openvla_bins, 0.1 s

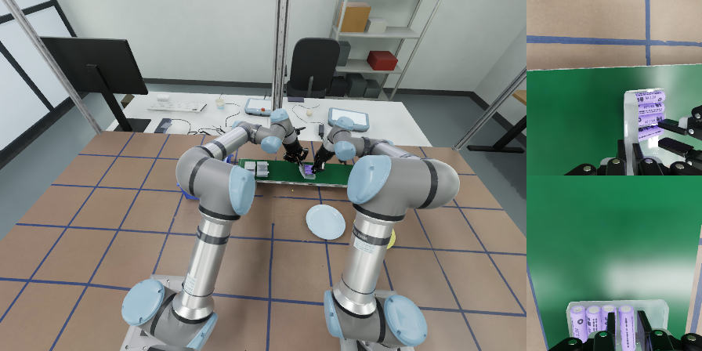R 268 -28 1137, -26 62 74, -8 75 -66, 23. L 191 -62 1121, 41 63 67, 91 -21 -36, 9. Camera 936, 2 -66 -75

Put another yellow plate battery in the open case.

128 126 125 128 128 128 82 128 128 128 128 128 128 1
